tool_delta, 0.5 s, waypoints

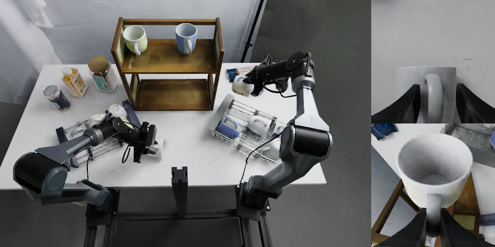R 248 637 561, -43 78 44, -38 29 -88, 13. L -129 806 342, 51 86 3, -15 13 -98, 36. Camera 900, 0 87 49, 100 0 0

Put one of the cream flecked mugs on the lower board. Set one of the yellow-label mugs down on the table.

R500500500500500500487 L514495485505427499501
